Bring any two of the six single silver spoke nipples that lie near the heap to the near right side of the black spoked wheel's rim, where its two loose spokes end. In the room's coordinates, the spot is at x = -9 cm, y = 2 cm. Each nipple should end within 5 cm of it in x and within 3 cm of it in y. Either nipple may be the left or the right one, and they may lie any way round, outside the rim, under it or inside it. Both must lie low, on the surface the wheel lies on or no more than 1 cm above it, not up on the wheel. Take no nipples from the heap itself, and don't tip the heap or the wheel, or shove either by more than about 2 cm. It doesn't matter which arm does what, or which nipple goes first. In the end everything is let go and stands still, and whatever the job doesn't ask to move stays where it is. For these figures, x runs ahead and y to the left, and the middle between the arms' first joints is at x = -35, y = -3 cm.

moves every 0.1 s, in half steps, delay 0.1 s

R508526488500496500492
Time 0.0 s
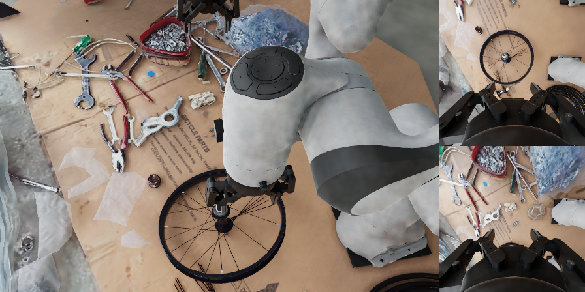C557 R493640427497600499599503514085e612559445 L513644313501600502599498517085e629558331

R518552475500492497492
R520554473500492497494
R523570465500490497489
R525578461500488497489
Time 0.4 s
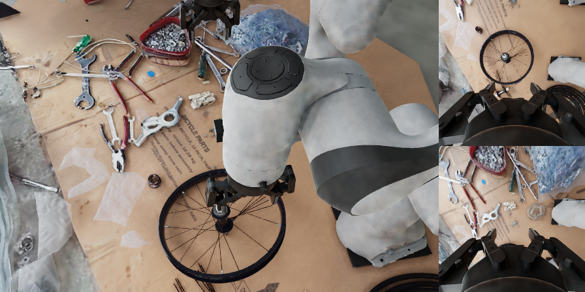C557 R495646424498600500599502517074e612559445 L513644313501600502599498517085e629558331

R530586457500488497492
R531594456500488497490
R533596455499488498490
R531596456497488497490
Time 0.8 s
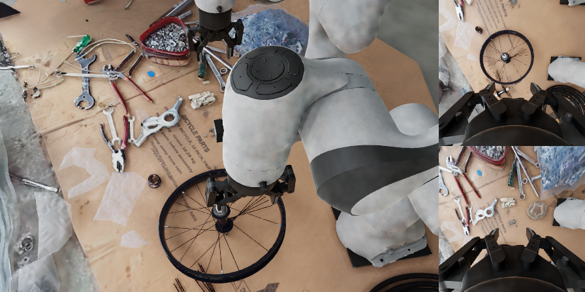C557 R498658418499600501597501523057e609557446 L513644313501600502599498517085e629558331

R532596458499488498487
R531596459499486498489
R529596460499486498491
R529596460499486498486
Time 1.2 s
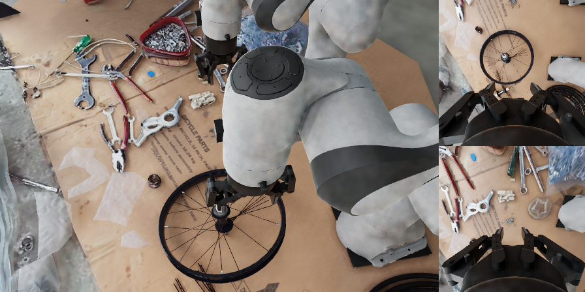C557 R502671413499600501596501529044e603555445 L513644313501600502599498517085e629558331

R529598463499486498486
R528598464499488498489
R527600467500488497500
R526602468499486496500
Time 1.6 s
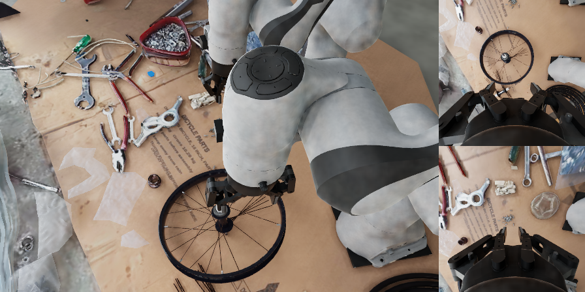C557 R505684408498600501593501535030e593552443 L513644313501600502599498517085e629558331

R524598470499488496500
R521590475499488496500
R517580480499490496500
R513568484500490497500
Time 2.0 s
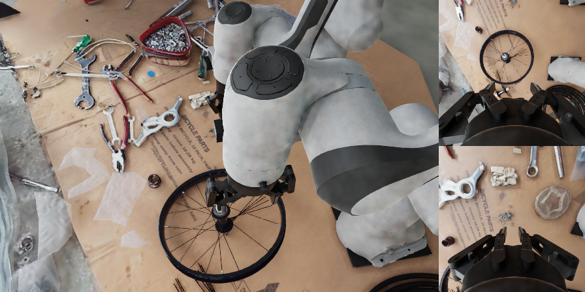C557 R507697404499600500592501540030e580550438 L513644313501600502599498517085e629558331

R511556488499492498500
R508540491499492498500
R508532494499494498500
R506528495500494500500
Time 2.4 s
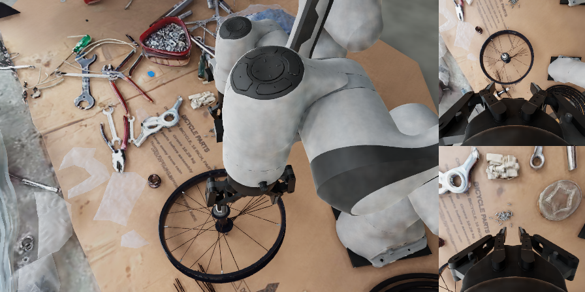C557 R508703403500600500591500542030e571551434 L513644313501600502599498517085e629558331

R503526495500494500500
R505526496502494499500
R503526497
R503526497
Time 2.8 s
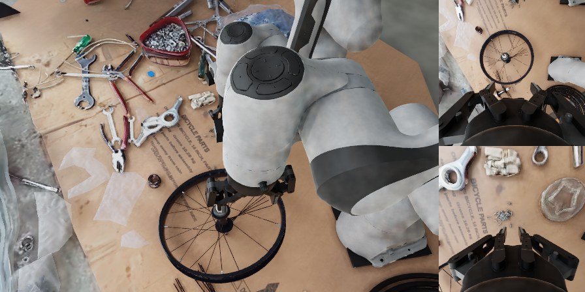C557 R509706403500600500590500543030e567551432 L513644313501600502599498517085e629558331

R500522497
R500516497
R500512497
R500508497
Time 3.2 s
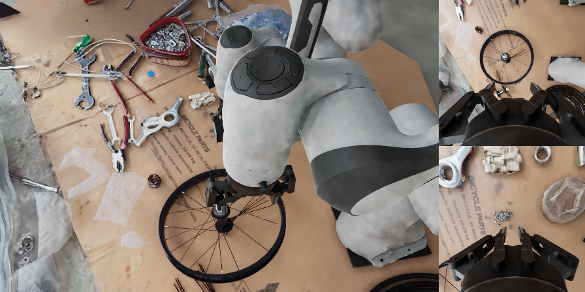C557 R509708403500600500590500545030e564552431 L513644313501600502599498517085e629558331

R500506497
R499506498
R499504498
R500504500
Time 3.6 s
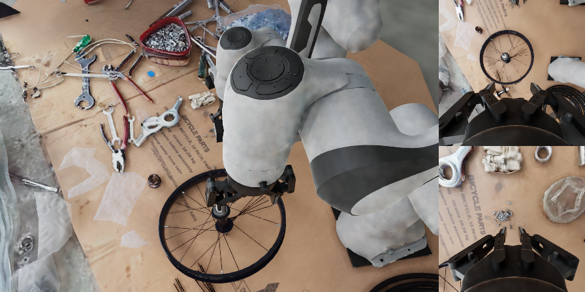C557 R509708403500600501590500544030e563552431 L513644313501600502599498517085e629558331

hold
hold
hold
hold
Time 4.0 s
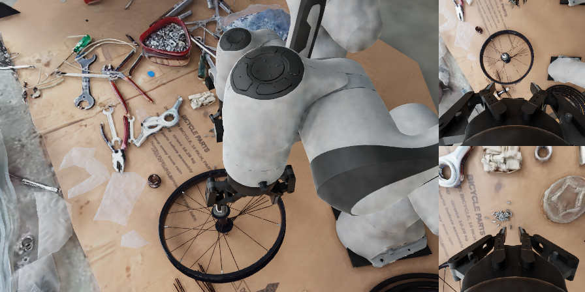C557 R509709403500600501590500544030e561552430 L513644313501600502599498517085e629558331

hold
R499510496
R498518494
R498520494
R499522496
R497522497
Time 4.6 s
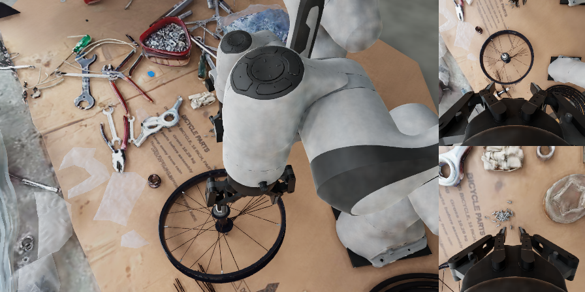C557 R509711402500600501590500544030e559553430 L513644313501600502599498517085e629558331

R497518497
R497516500
R498514501
R497512503
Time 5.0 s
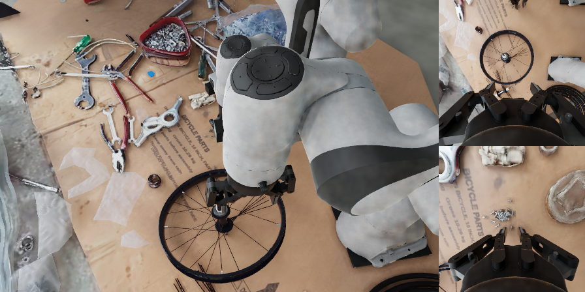C557 R509713401500600501590500545030e555554429 L513644313501600502599498517085e629558331

R497510505
R497510505
R498508504
R497508503
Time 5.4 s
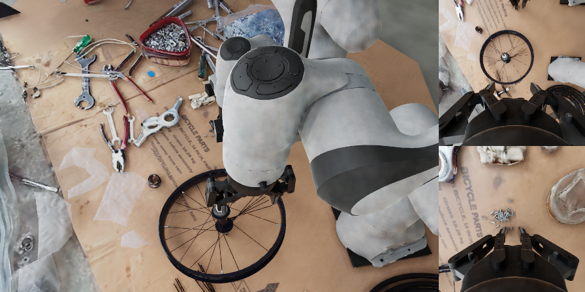C557 R509714401500600500590500544030e553554428 L513644313501600502599498517085e629558331

R498508501
R498510501
R498510501
R498510501
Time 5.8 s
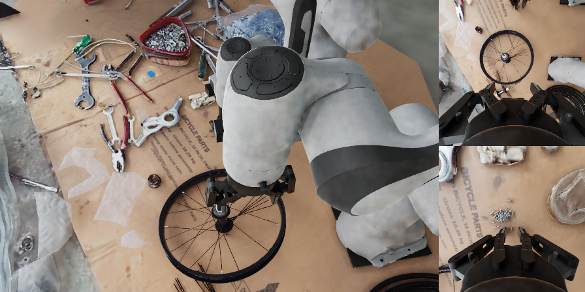C557 R509714401500600501590500544030e553554428 L513644313501600502599498517085e629558331

R498510501
R498510501
R498510501
R498510501
R498510501
R498510501
R498498501
R498484501
R498490501499500498486
R498496504499496498486
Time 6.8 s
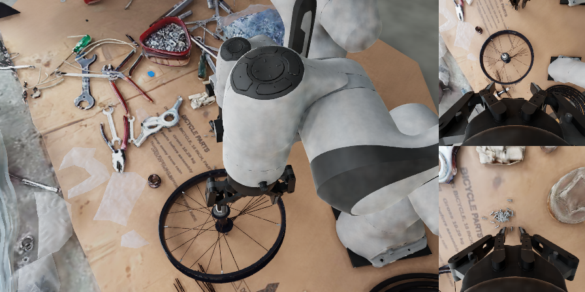C557 R509714401500600500590500543028e553554428 L513644313501600502599498517085e629558331

R499498508500496500489
R499500508500496500482
R499500508502496499484
R499500508500496500484
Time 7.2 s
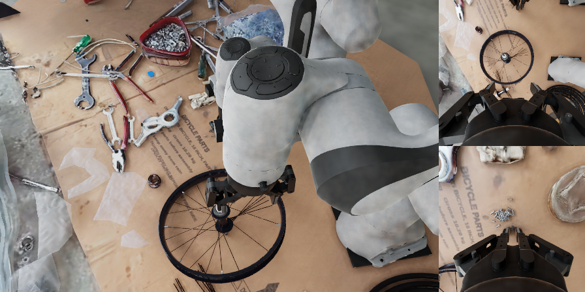C557 R509714401500600500590500543008e553554428 L513644313501600502599498517085e629558331

R500500500500500500492
R500500500500500500495
R502500499500500500495
R502500499500500500495
hold
R500500500
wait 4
R503482495500504500495
R507464489500508500495
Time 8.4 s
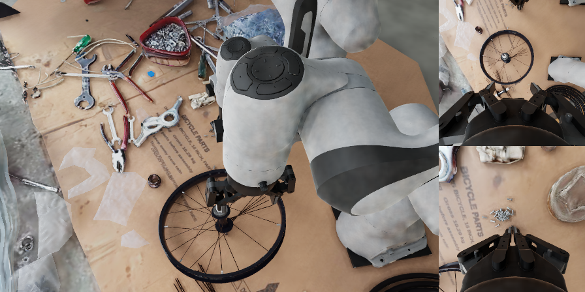C557 R509714400500600500591500542006e554554428 L513644313501600502599498517085e629558331

R518452475500522500495
R527442467502532499495
R541444458503540500495
R552450449504546499495
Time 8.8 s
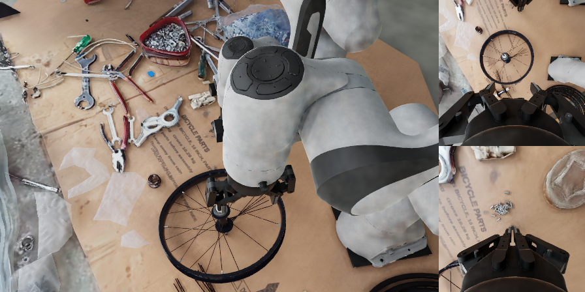C557 R511709394500600499596501529006e561553428 L513644313501600502599498517085e629558331

R558462447504550499495
R560472447503552497495
R559482449502554499495
R557488450503554497495
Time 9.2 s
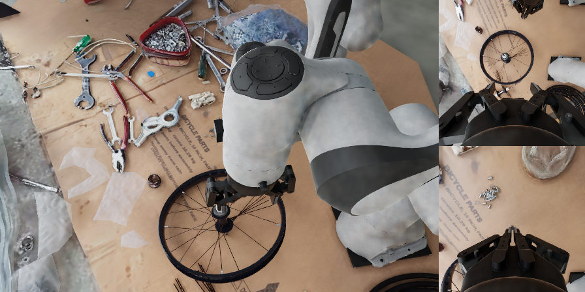C557 R519706384499600499600501503006e568551427 L513644313501600502599498517085e629558331

R554494450503554497495
R552496447503554497495
R548504442503554497495
R547510443502552496495
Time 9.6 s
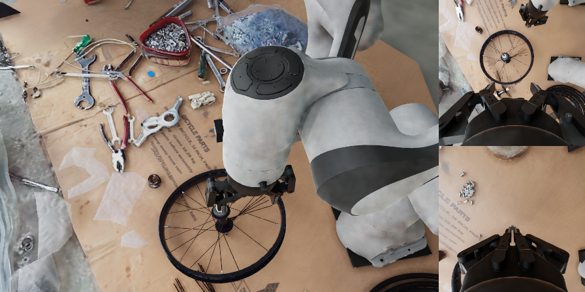C557 R526705375498600499597501476006e570552425 L513644313501600502599498517085e629558331

R534512459502538496495
R522518467502534496495
R513520471502530496495
R510522471502528496495
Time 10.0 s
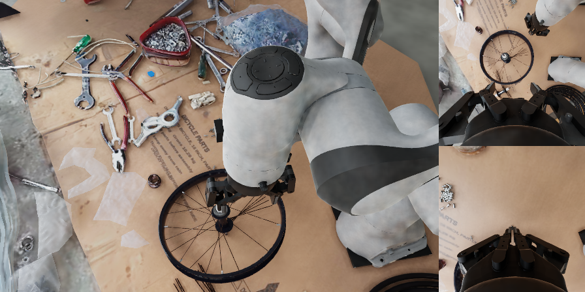C557 R531707368499600500591501458006e568552423 L513644313501600502599498517085e629558331

R508520475500522497495
R503520479500516497495
R499520486500510497495
R494520489500506497495
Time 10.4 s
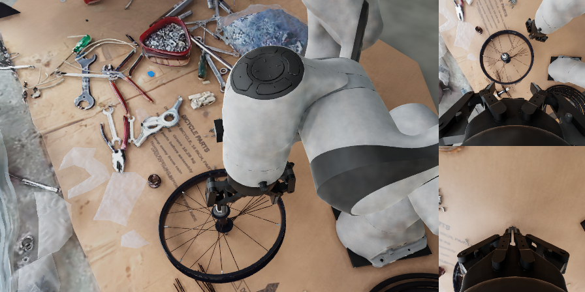C557 R533710365499600500587501450006e561554421 L513644313501600502599498517085e629558331

R494520489
R496518493
R498516494
R499514496
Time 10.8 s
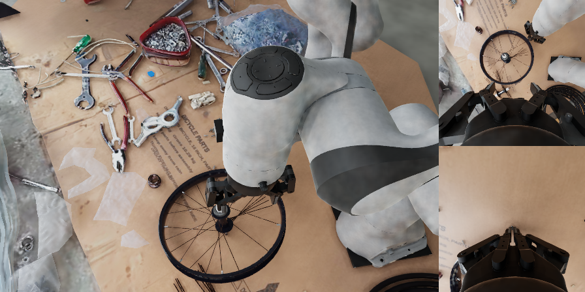C557 R533712363500600500586500449006e556555419 L513644313501600502599498517085e629558331

R499510498
R497508500
R497506500
R496504501
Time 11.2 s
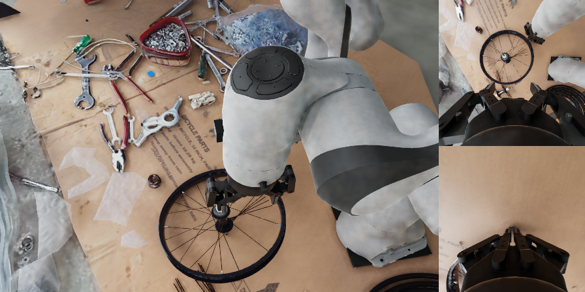C557 R533713363501600500586499449006e554556418 L513644313501600502599498517085e629558331

R496502501
R496500501
R496500501
hold
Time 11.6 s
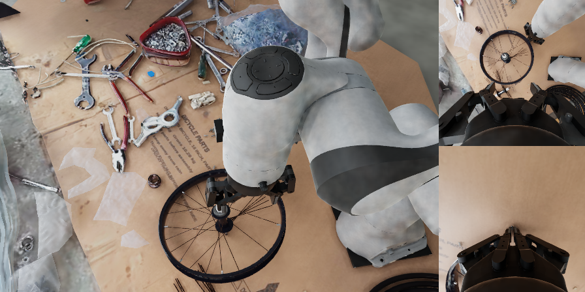C557 R533714363501600500586499449006e554556418 L513644313501600502599498517085e629558331

hold
hold
hold
hold
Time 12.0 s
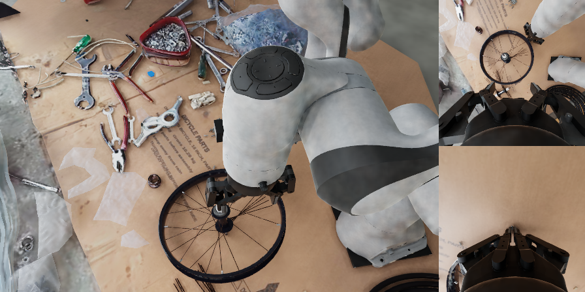C557 R532714363500600500586500449006e554556418 L513644313501600502599498517085e629558331

R500500500500502500521
R500498500500502500521
R501488507500502500520
R502478512500500500511
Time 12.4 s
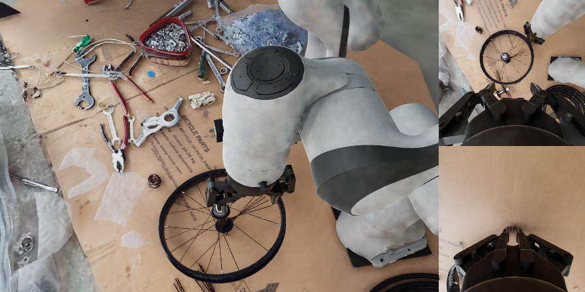C557 R532714363500600500585500448025e554556418 L513644313501600502599498517085e629558331

R489466525501494502500
R476458540503486503500
R453458560504476505500
R438460569505470506500
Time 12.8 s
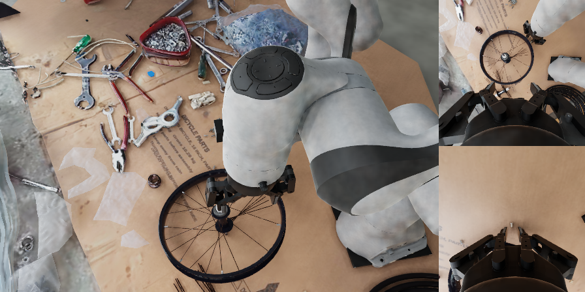C557 R530710363502600498587497450027e558555420 L513644313501600502599498517085e629558331

R424468568505464506500
R416476565505460503500
R437484552504468502500
R431492542504466499500
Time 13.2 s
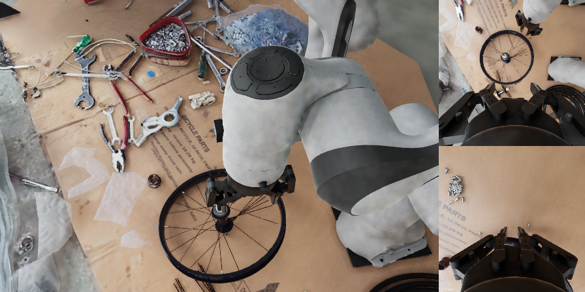C557 R519707371499600498594500465027e561553423 L513644313501600502599498517085e629558331

R426496533504464499500
R428500526504464499500
R432508518505466496500
R441514513503470495500
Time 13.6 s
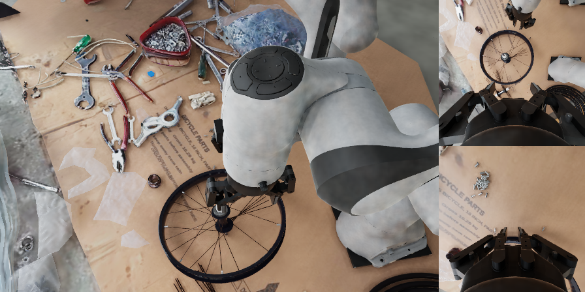C557 R508706374497600499598503480027e557554425 L513644313501600502599498517085e629558331

R450518508503472495500
R458518506503476495500
R471514506503482495500
R477512504503484495500
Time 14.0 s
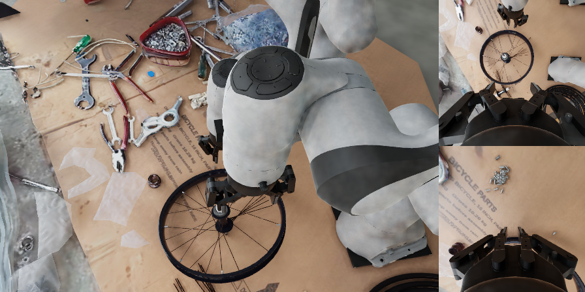C557 R501708374498600499599502489027e551556425 L513644313501600502599498517085e629558331

R481512503503486495500
R481512503503486495500
R481512505502488496500
R481512505502488496500
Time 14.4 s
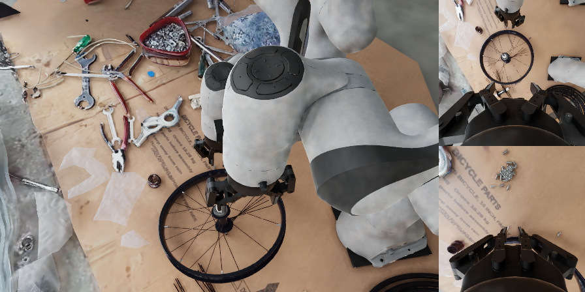C557 R499709373498600499600501493027e547557425 L513644313501600502599498517085e629558331

R481512505503488497500
R485510504503488497500
R489506506503490497500
R495504504503492497500
